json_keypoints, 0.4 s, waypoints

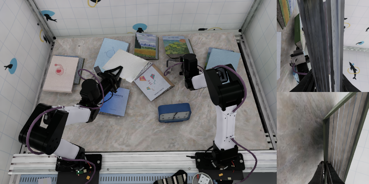R 527 -202 47, 91 3 -42, 42 1 91, 4. L 361 112 189, 80 -60 -2, 9 8 99, 25. Camera -172 -7 943, 49 5 -87, 0 -100 -5
{"right": {"points": [418.3, -205.4, 97.1, 522.4, -201.6, 36.4, 532.3, -201.4, 58.1]}, "left": {"points": [265.4, 184.2, 191.9, 363.2, 113.9, 211.6, 359.4, 110.3, 167.2]}}

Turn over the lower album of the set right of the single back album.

{"right": {"points": [391.6, -215.6, 81.8, 482.1, -219.6, 1.3, 500.8, -219.2, 29.3]}, "left": {"points": [265.4, 184.2, 192.0, 362.1, 112.9, 199.6, 360.4, 111.3, 179.7]}}
